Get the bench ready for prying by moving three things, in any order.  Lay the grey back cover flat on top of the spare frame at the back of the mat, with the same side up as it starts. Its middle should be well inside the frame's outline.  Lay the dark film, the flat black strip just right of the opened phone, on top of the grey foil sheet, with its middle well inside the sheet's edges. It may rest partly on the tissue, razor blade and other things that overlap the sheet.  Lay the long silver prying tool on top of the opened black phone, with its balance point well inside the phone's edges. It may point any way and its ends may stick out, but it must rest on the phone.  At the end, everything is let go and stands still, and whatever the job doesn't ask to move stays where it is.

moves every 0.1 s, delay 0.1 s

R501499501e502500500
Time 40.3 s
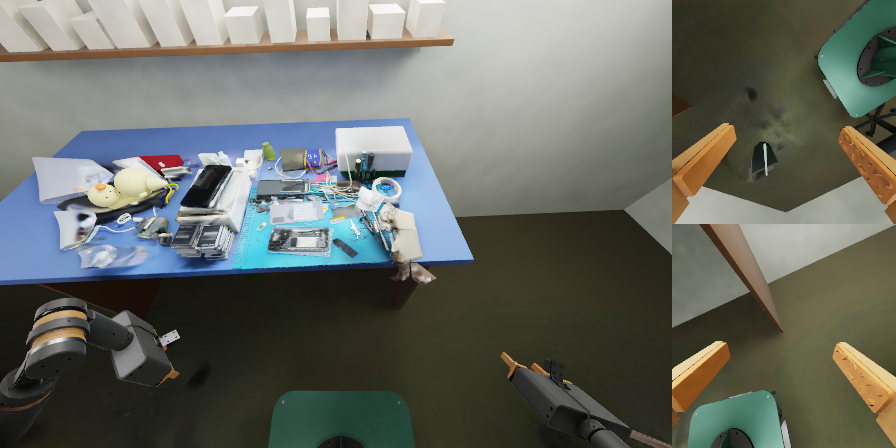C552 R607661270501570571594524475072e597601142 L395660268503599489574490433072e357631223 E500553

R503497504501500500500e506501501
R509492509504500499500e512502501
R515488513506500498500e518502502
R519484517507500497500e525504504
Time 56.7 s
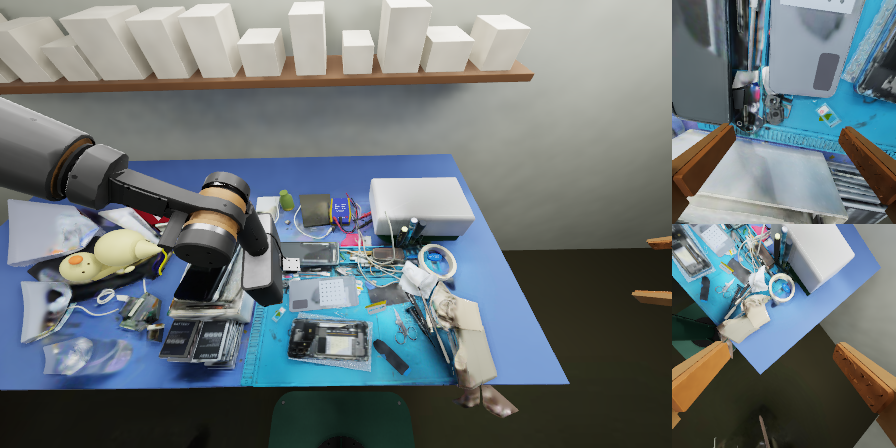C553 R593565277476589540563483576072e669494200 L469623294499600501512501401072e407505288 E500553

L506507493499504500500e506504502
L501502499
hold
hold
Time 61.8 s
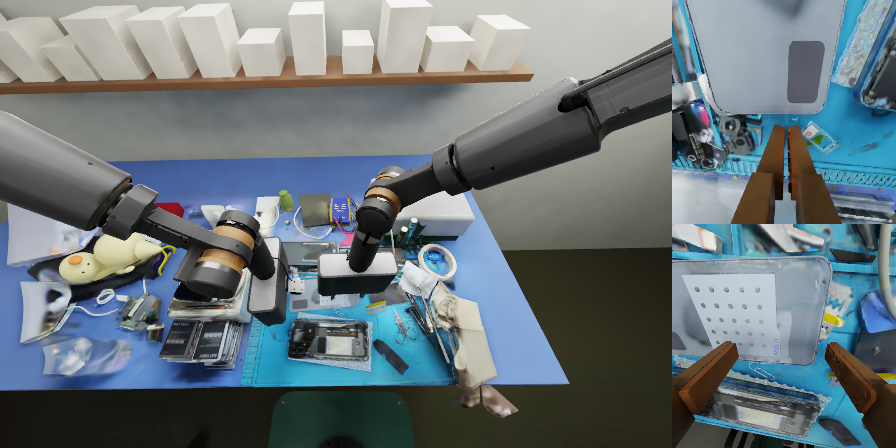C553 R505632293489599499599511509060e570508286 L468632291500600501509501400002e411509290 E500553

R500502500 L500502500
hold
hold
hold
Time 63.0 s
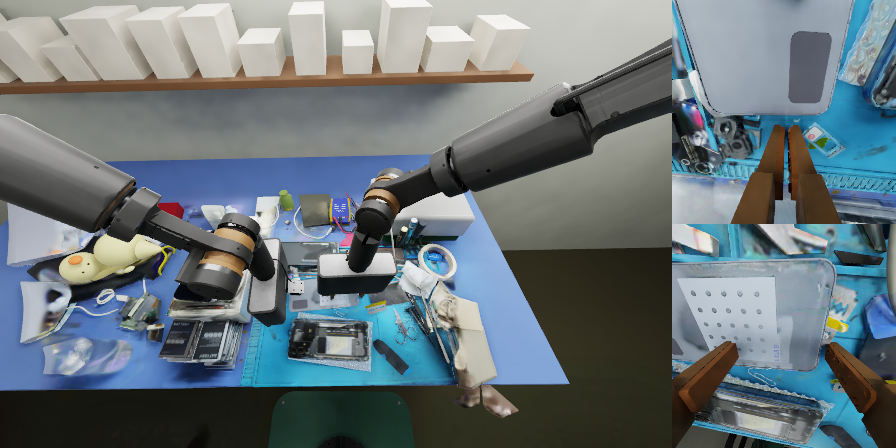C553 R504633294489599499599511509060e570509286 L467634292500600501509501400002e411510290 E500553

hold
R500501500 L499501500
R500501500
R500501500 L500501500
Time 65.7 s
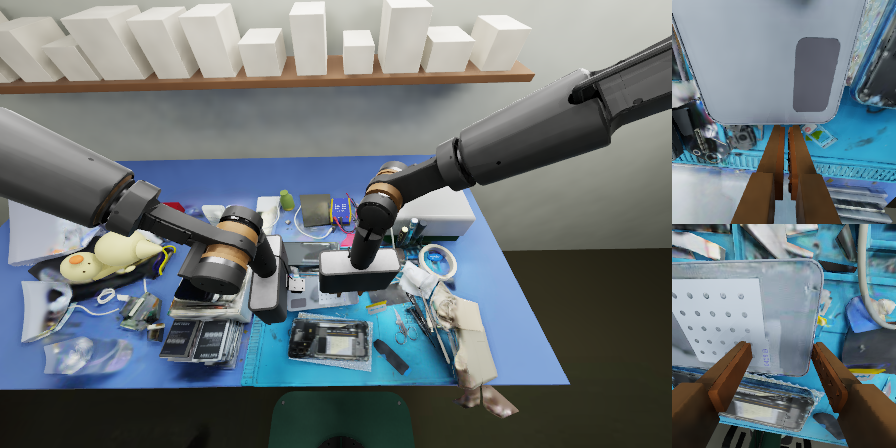C553 R506629294490600500599510510041e571506285 L468630292498600500510500400002e411509290 E500553

R499498500
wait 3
R498499499
hold
hold
R497499505500501501500 L498499505499501499500
R494499510499502501500 L496499510
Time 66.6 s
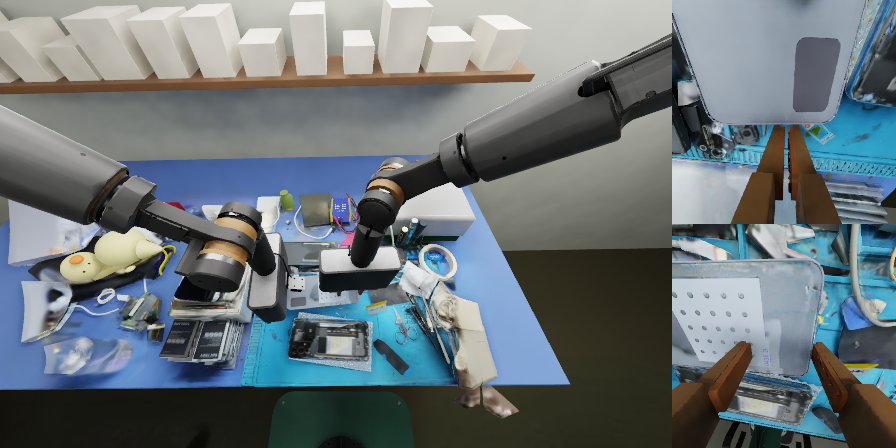C553 R505628295490599500599510509041e571506285 L468629293499600500509500400002e409509290 E500553

R493499511 L496499512499501500500
R493498510 L496499512
R494499510499501500500 L496499512500501499500
R493499510 L495499512
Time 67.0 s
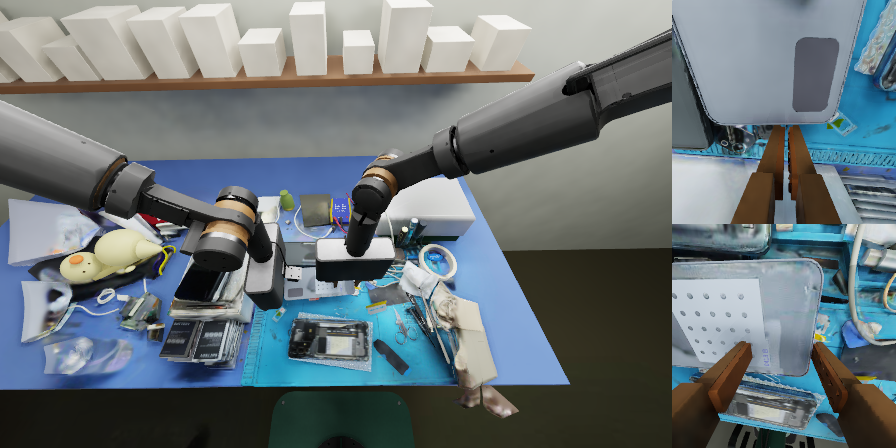C553 R503628300490599499599510507041e571508286 L466628298499600499507499400002e406511291 E500553

R493499510500502500500 L495500512499501500500
R493499510 L496500512
R493499510499501501500 L496500512499501500500
R494500510 L496500512
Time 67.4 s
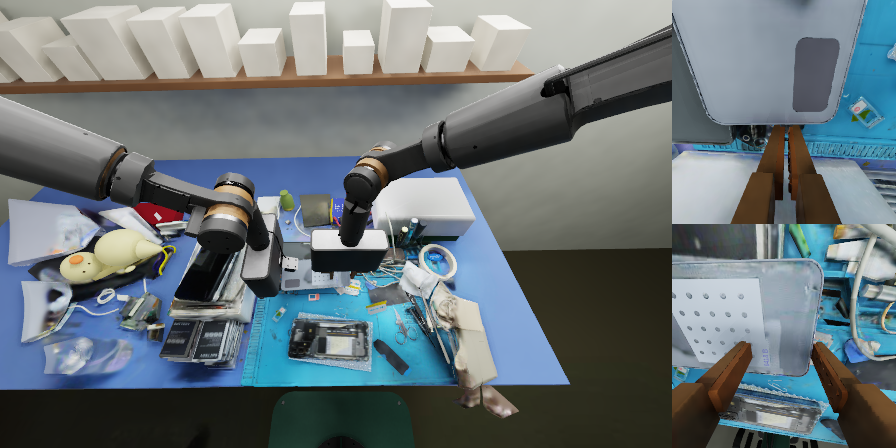C553 R501627304490599498599510505041e569511287 L463628304498600498505498400002e402513292 E500553

R494500510499502500500 L496500512499501499500
R493499510 L496500511
R493499510 L496500512499501500500
R493500510499501501500 L495500512
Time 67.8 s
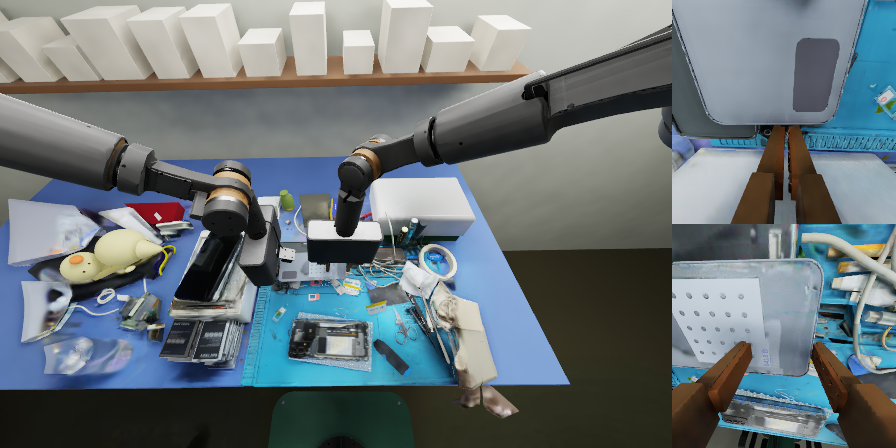C553 R499627309490599498599510503041e568514289 L461628309499600497503497400002e399515293 E500553

R493500510499502501500 L495501512500501499500
R493500510 L496501512500502499500
R493500510499501500500 L496500511
R493500510499502500500 L496500511499501500500
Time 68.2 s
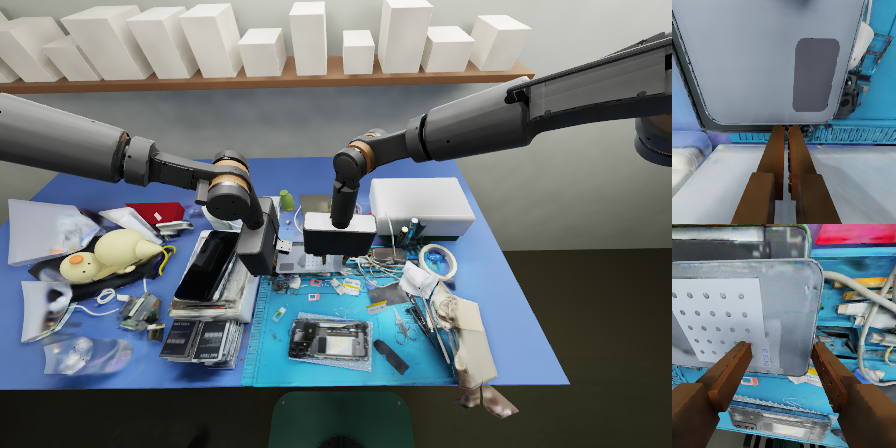C553 R497627314490599497599510501041e567518290 L459628315499600497501497400002e397518294 E500553

R493500511 L495501512
R494500509 L496501511499501500500
R495503506499501500500 L498503508
R496506505 L499506506
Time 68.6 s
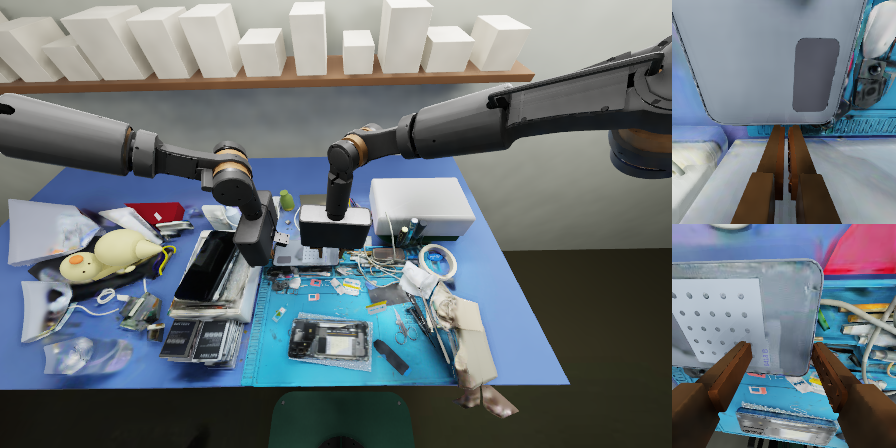C553 R495628318490599496600510499041e565521290 L457628319499600495500495400002e397520295 E500553

R497505502 L499505502
R498502500 L500503500
R499502500 L500503500
R499502500 L501503500
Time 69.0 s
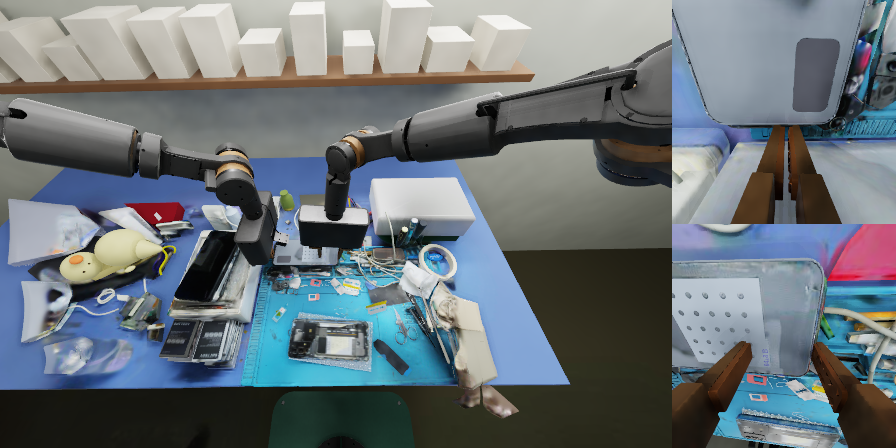C553 R494629318490599496600510499041e564523290 L457630320499600495500495400002e397521296 E500553

R499501500500500501519 L499501500
R499500500500500501519 L498500499
R499499500500501500510 L498500499
L497500500
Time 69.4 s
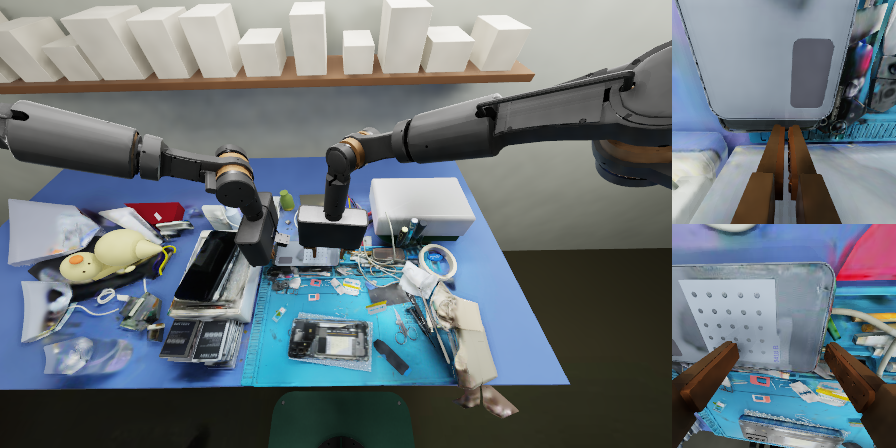C553 R493629318489599496599511498059e564523291 L457631320499600495500495400002e396522296 E500553

L497500500
L497500500
R500494500 L498494500
R500488500 L499488500
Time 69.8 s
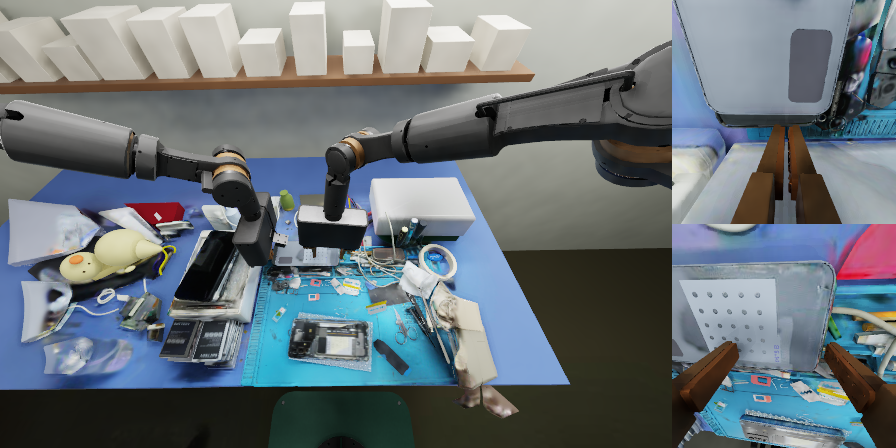C553 R493628318489599496599511498059e564523290 L456630320500600495500495400002e395521295 E500553

R500492500 L500493501
R500492500500500500486 L501493500
R500488500500500500486 L502488499
R499486501500500500494 L503486500
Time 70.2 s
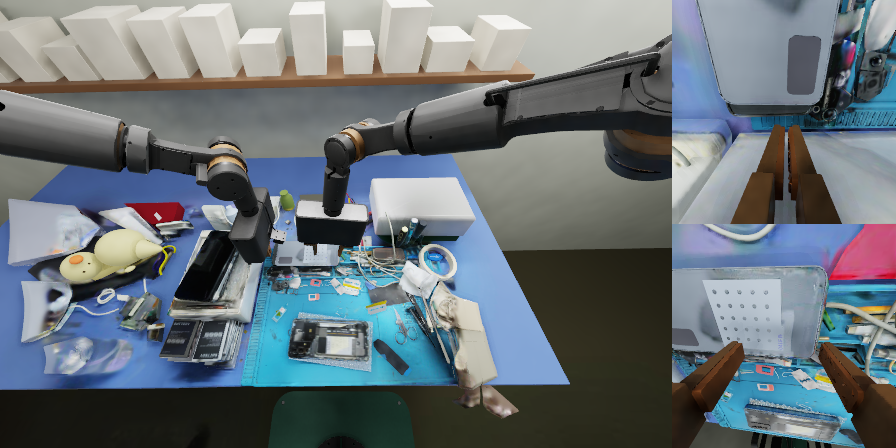C553 R493624318489599496599511498046e564520289 L456625320500600495500495400002e394519294 E500553

R500487501 L502487501
R500491500 L501491501
R500497500 L501497500
hold
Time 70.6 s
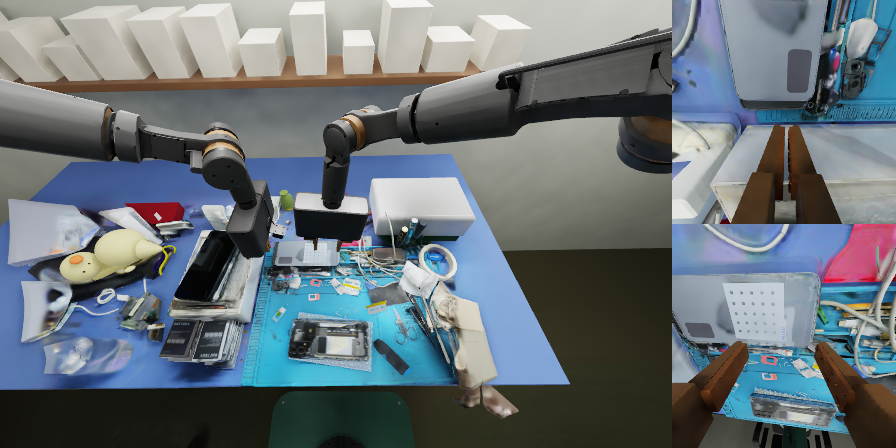C553 R493620318489599496599511498046e565518289 L457621320500600495500495400002e394516293 E500553

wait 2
L498492497500498500500e495495497
L493472489501492500500e486481490
L487453481502487500500e477468480
L484445476503485500500e473462474
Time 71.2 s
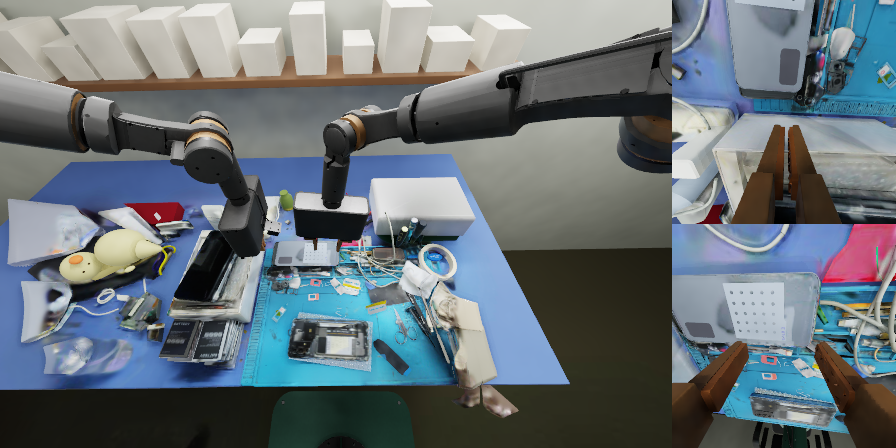C553 R493620318489599496599511498046e565518289 L454610315500600496511496401002e389510289 E500553

L485451476504486500500e475467474
L489468484503491500500e483479481
L495488495502497500500e494492493
L499498500
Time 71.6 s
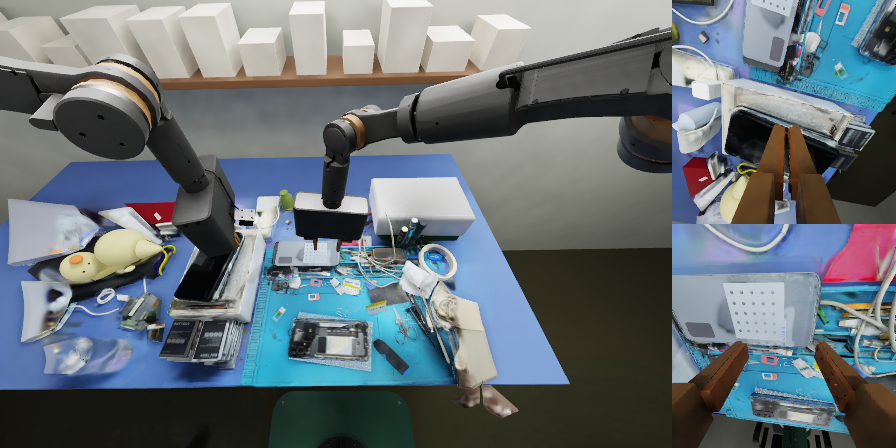C553 R493620318489599496599511498046e565518289 L449596308500600500525500403002e382500282 E500553

hold
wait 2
R501501498500499500500e501499500
R504502493501496499500e502495499
R508504485503492498500e502490497
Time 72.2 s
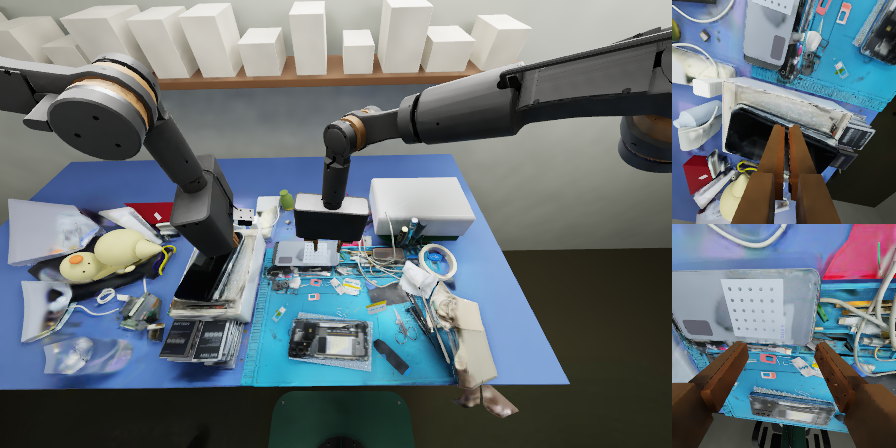C553 R494620316490599496599511501046e565516288 L449596308500600500525500403002e382500281 E500553

R512506478504489497500e503486495
R517507471504486496500e504483493
R521507466504483496500e505480492
R524507460503482496500e505479490
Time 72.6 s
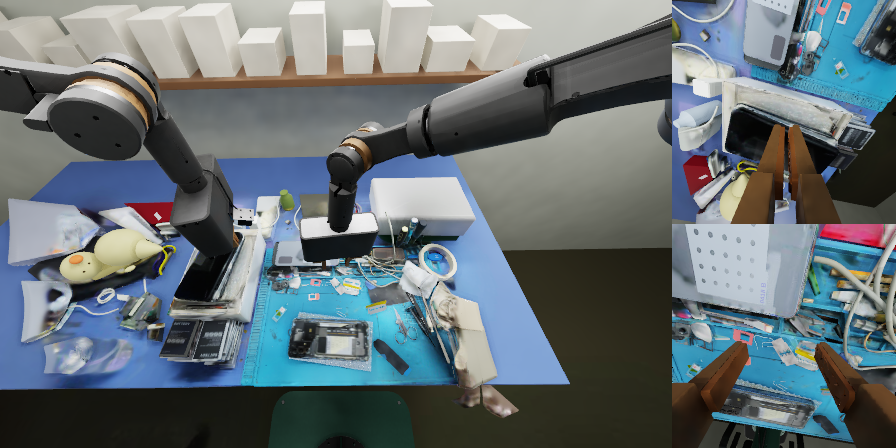C553 R501624304495600501597505523046e567509285 L449596308500600500525500403002e382500281 E500553

R527507457503481496500e505478489
R531506452502480496500e506478488
R532504451501480497500e506477487
R533503450499482498500e506479487
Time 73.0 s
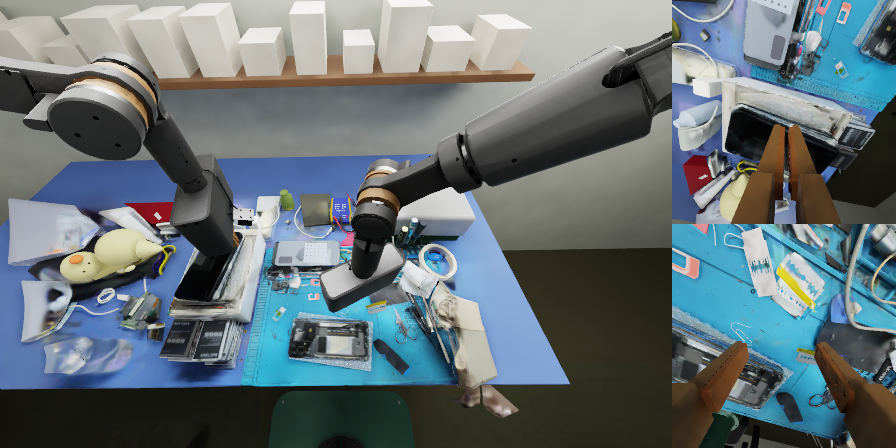C553 R513626284499600504586499551046e569500280 L449596308500600500525500403002e382500281 E500553

R532501452499484499500e506480487
R530499456498485499500e505483488
R525498463498488499500e504487490
R519498472498492499500e503491493
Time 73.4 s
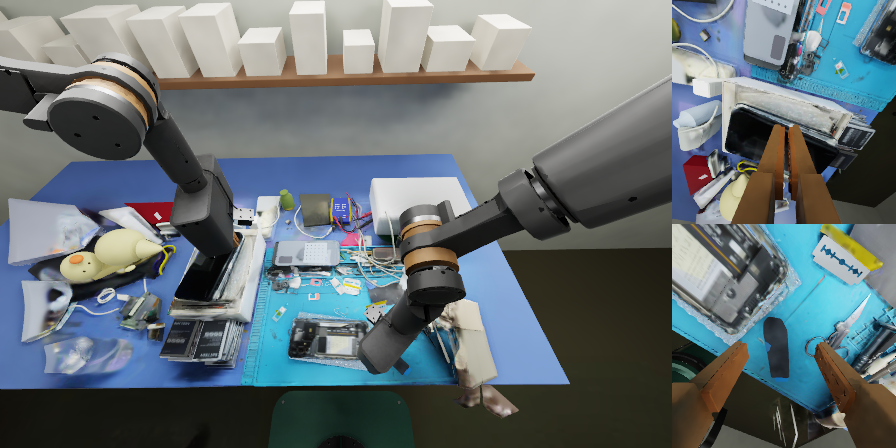C553 R526626265500600502572499569046e572493275 L449596308500600500525500403002e382500281 E500553

R511499483499495500500e501495496
R504500495e500498498
hold
hold
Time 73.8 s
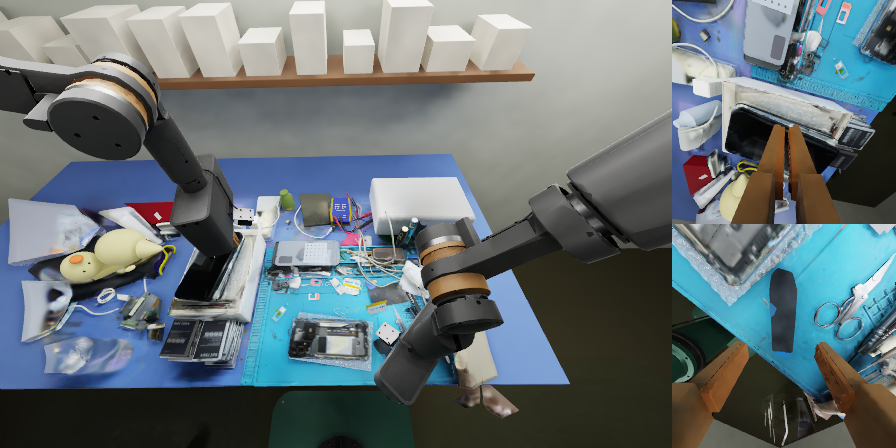C553 R529626261500600501569500572046e572491274 L449596308500600500525500403002e382500281 E500553

hold
hold
R500503500500500500487
R500506500500500499487
R500507500499500499495
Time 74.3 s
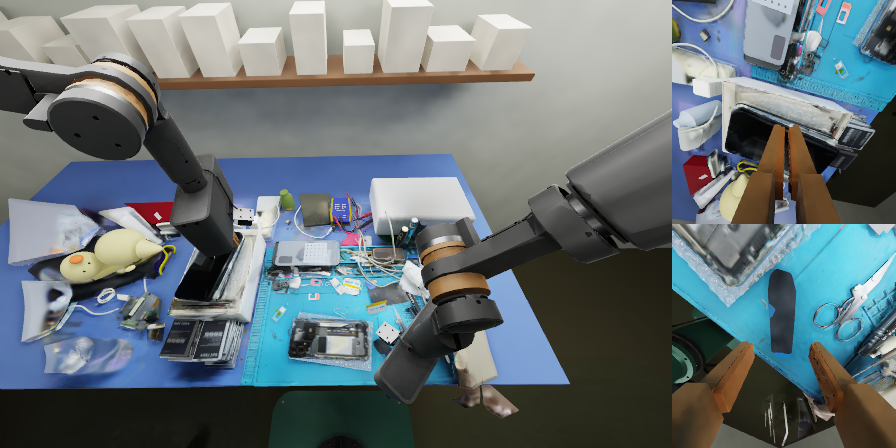C553 R529627261500600501569499572033e572491274 L449596308500600500525500403002e382500281 E500553

R500506499
R500505499
R500505500
R500505500
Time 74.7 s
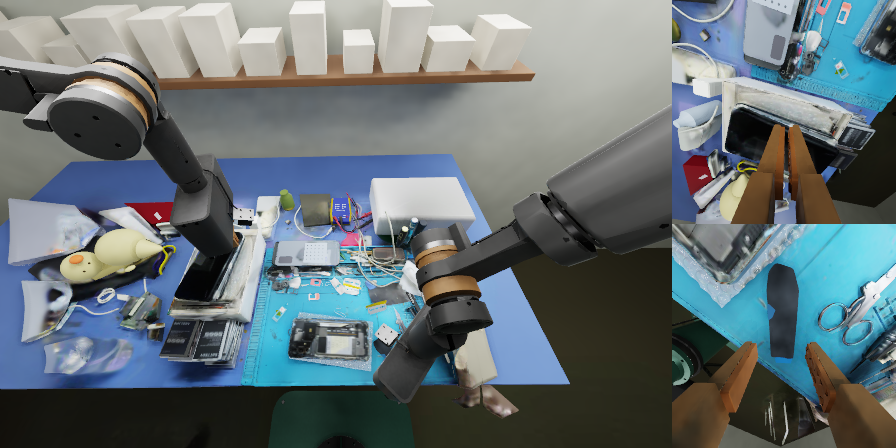C553 R529629261500600500569500572033e570493275 L449596308500600500525500403002e382500281 E500553

R500504500
R501504500
R501503500
R500503500
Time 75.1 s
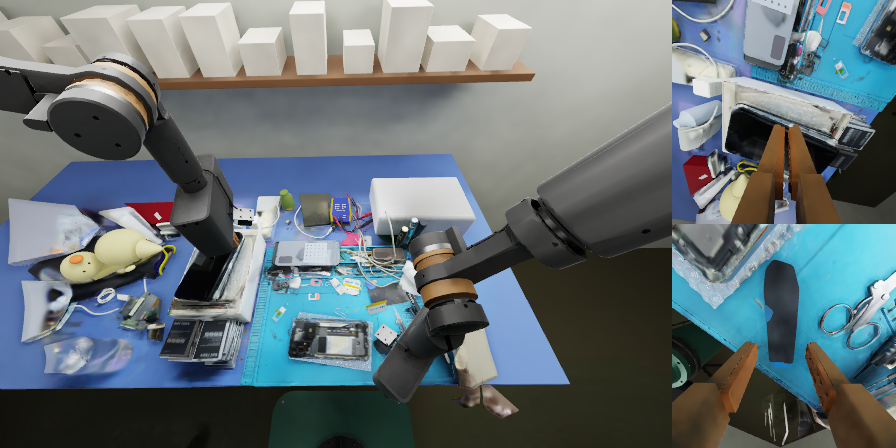C553 R529631261500600500569500572033e569494275 L449596308500600500525500403002e382500281 E500553

R500502500
R500502500
R500502500
R500502500
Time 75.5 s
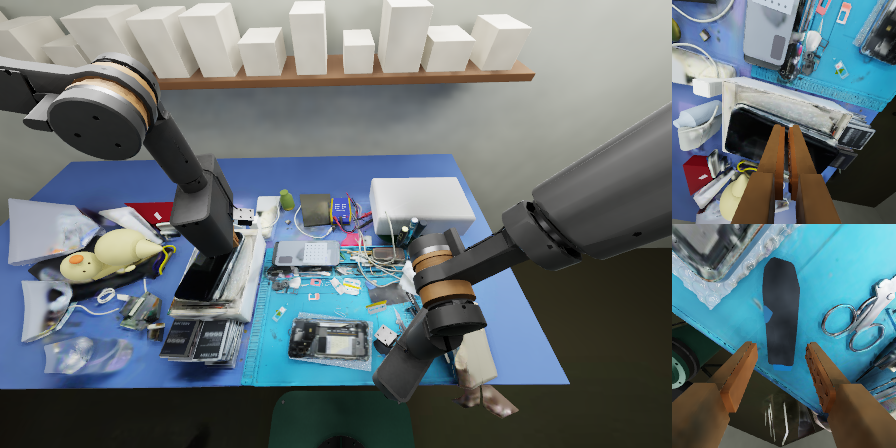C553 R529632261500600500569500572033e568495275 L449596308500600500525500403002e382500281 E500553

R500502500
R500503500
R500503500
R500502499
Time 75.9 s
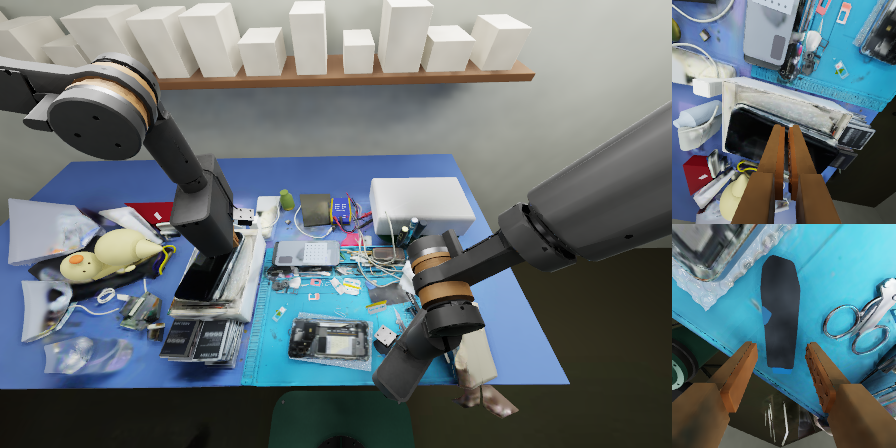C553 R529633261500600500569500572033e568495276 L449596308500600500525500403002e382500281 E500553

R500502500
R500503500
R500503500
hold
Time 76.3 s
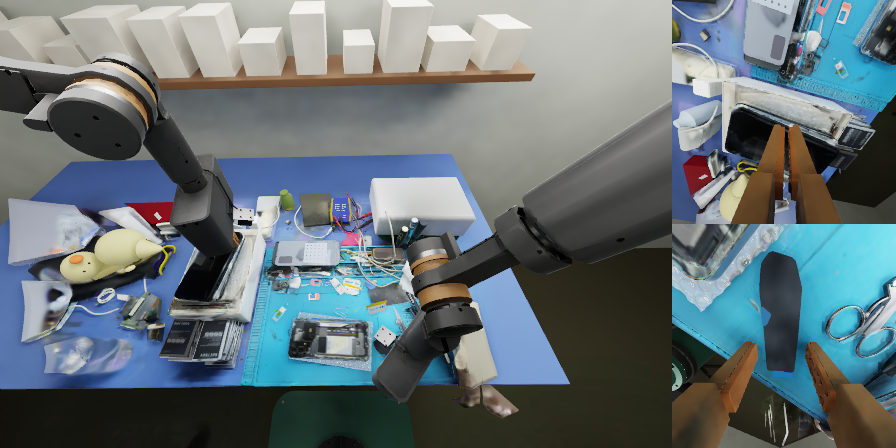C553 R529634261500600500569500572033e567496276 L449596308500600500525500403002e382500281 E500553

hold
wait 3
R499501499
R499502499
R500502500
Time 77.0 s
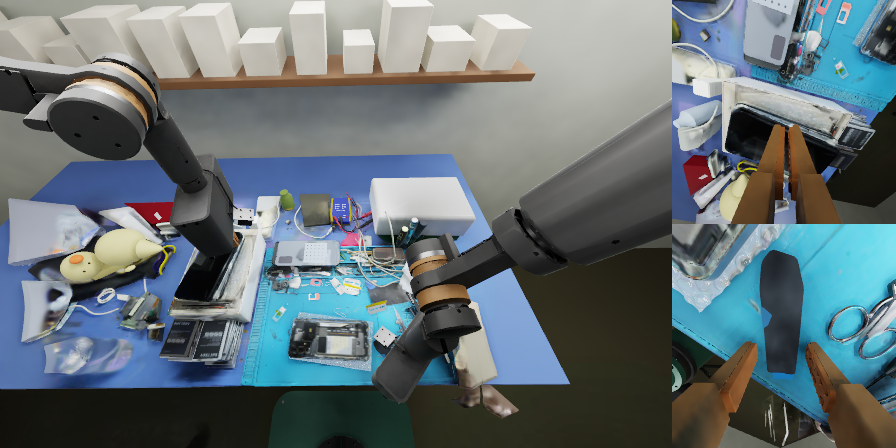C553 R529634261500600500569500572033e567496276 L449596308500600500525500403002e382500281 E500553

hold
R500501500
R500502500
hold
R500501499
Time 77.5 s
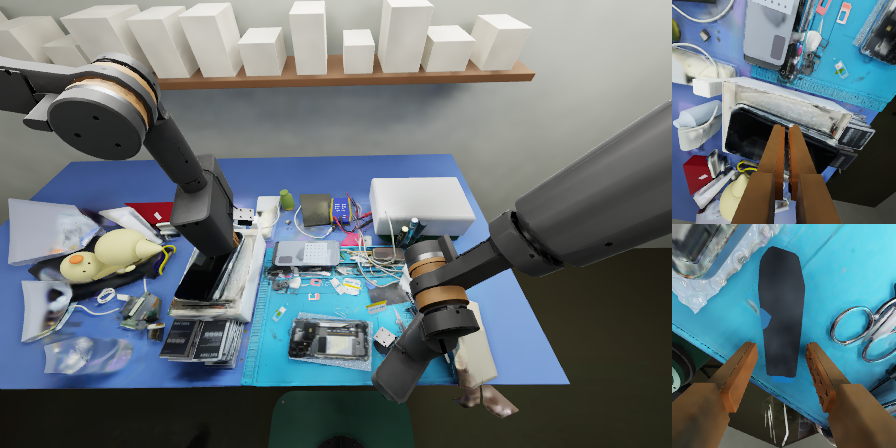C553 R529635261500600500569500572033e566496276 L449596308500600500525500403002e382500281 E500553

R500501500500501500495
R500501500500501500495
R500500500500500500495
R500500500500500500495
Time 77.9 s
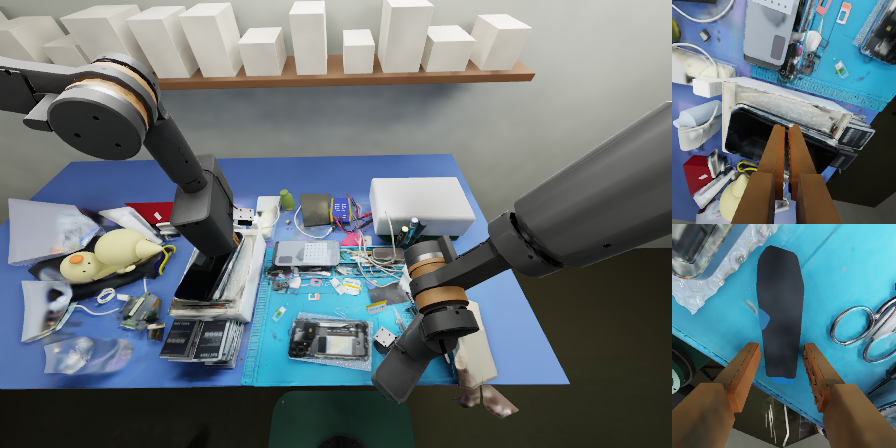C553 R529635261500600500570500572026e566496276 L449596308500600500525500403002e382500281 E500553

R500500499500500500495
R500500499500500500495
R500500500500500500495
R500500500500500500495
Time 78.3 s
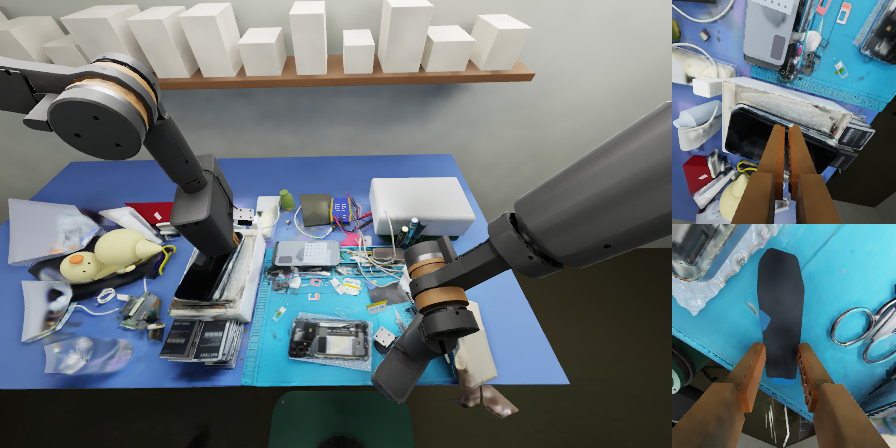C553 R529635261500600500570500572019e566496275 L449596308500600500525500403002e382500281 E500553

R500500500500500500495
R500500500500500500495
R500501500500500500495
R500501500500500500507
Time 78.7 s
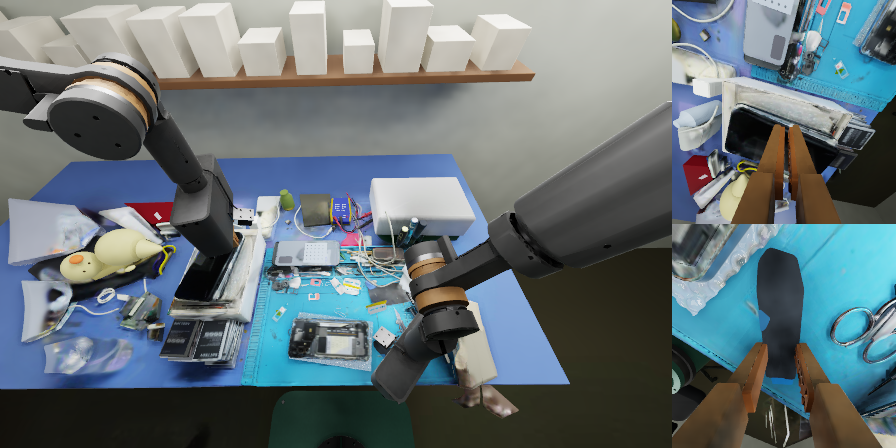C553 R529635261500600500570500572018e566496275 L449596308500600500525500403002e382500281 E500553

R500497500
R500494500
R499490500
R499487500
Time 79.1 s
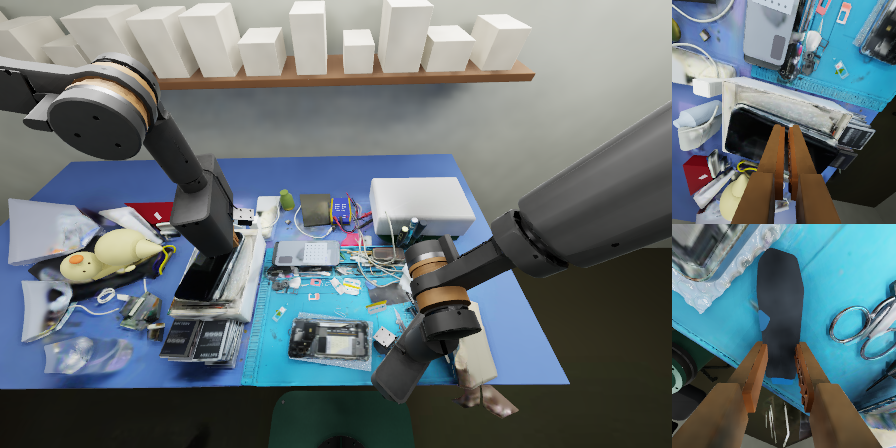C553 R529633261500600500570500572018e567495275 L449596308500600500525500403002e382500281 E500553

R499486500
R500488501
R500495501
hold
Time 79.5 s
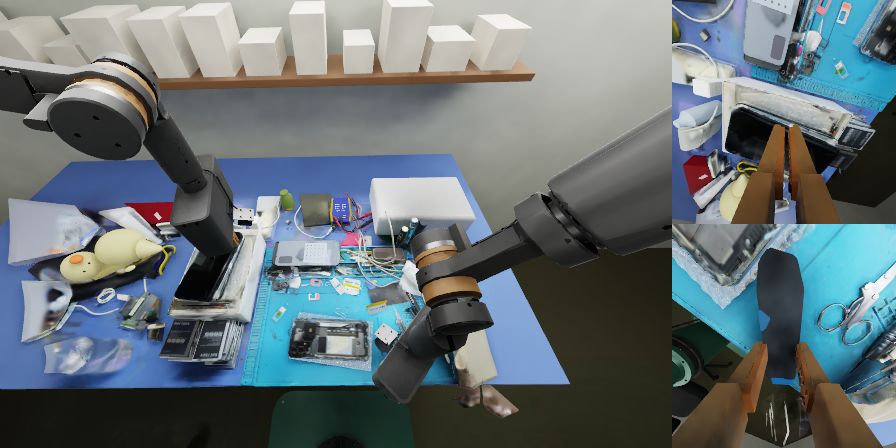C553 R529628261500600500570500572018e570493275 L449596308500600500525500403002e382500281 E500553

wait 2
R499499501500499500500e501501501
R498499505500495500500e504502504
R497499510500491501500e507504507
R496499515500488501500e511506510
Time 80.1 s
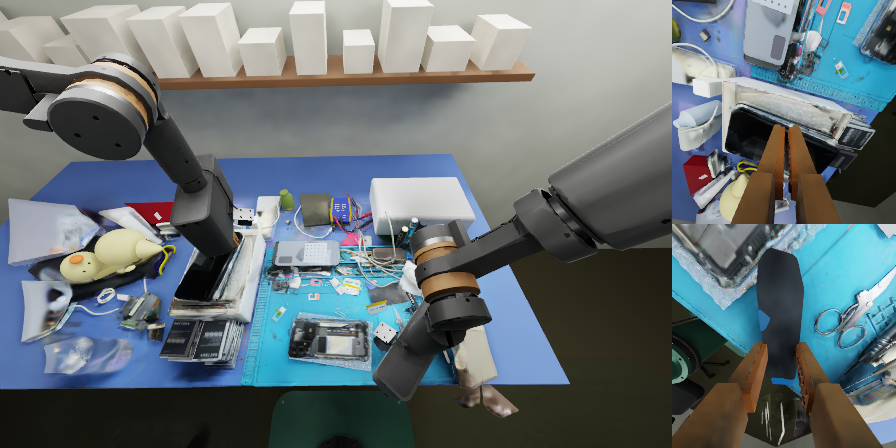C553 R528628263500600501564500577018e572494276 L449596308500600500525500403002e382500281 E500553

R495499519500486501500e513509513
R495499523500484501500e516510515
R498499526500483501500e518512515
R499499528500482501500e519512515
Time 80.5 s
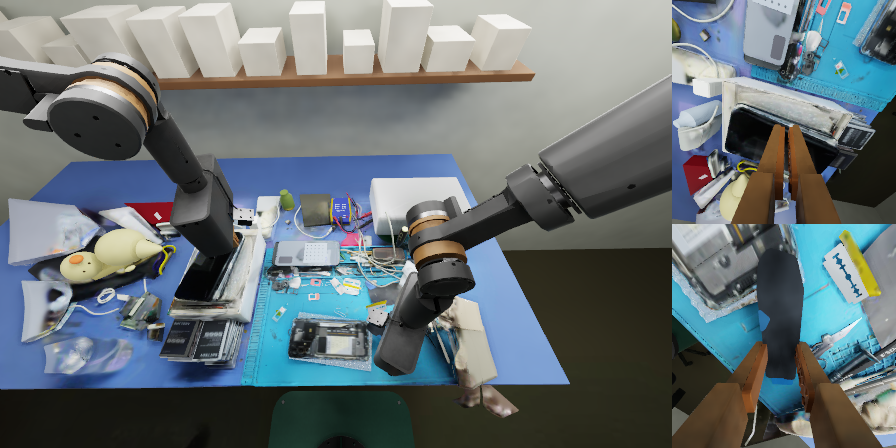C553 R527627273499600501542500591018e578498282 L449596308500600500525500403002e382500281 E500553

R502500528500482501500e519514515
R504501528500482500500e519514514
R505502527500484499500e517515513
R506503525500486500500e516514512
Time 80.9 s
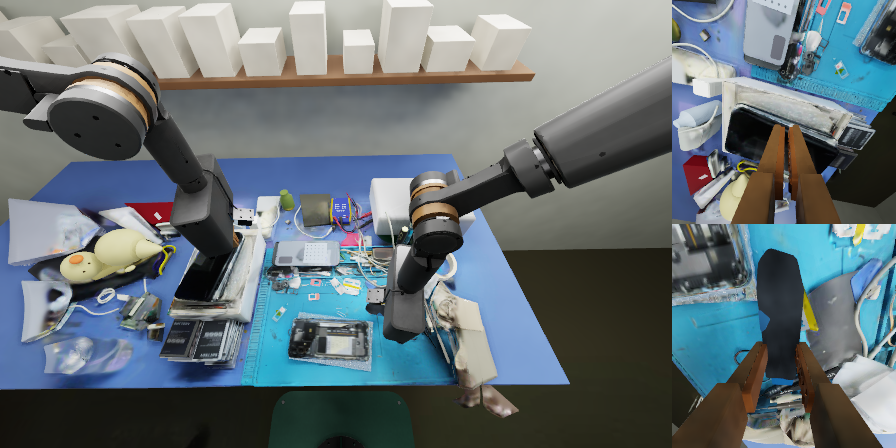C553 R528627286499600501515499599018e586503287 L449596308500600500525500403002e382500281 E500553

R508503522500487500500e515512509
R508503518500489499500e512510508
R505502513499492499500e509508506
R503501507499496500500e506505503
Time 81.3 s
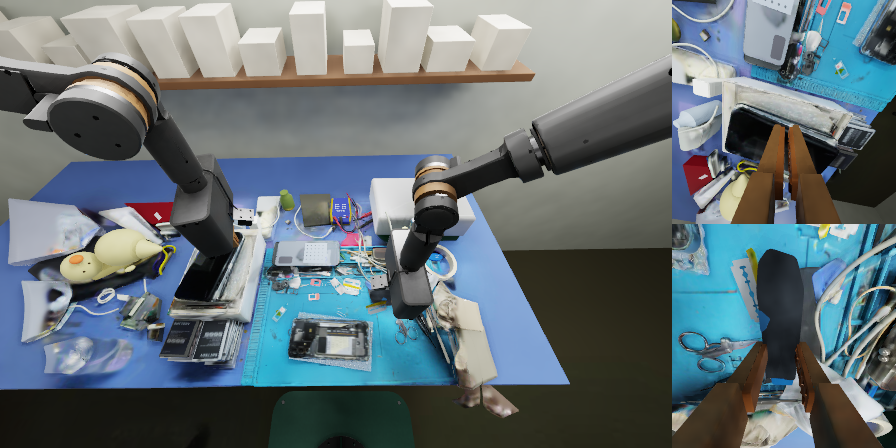C553 R532629294500600501497499600018e591507291 L449596308500600500525500403002e382500281 E500553

R501501502e503501501
hold
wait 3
R500506501
R500512501
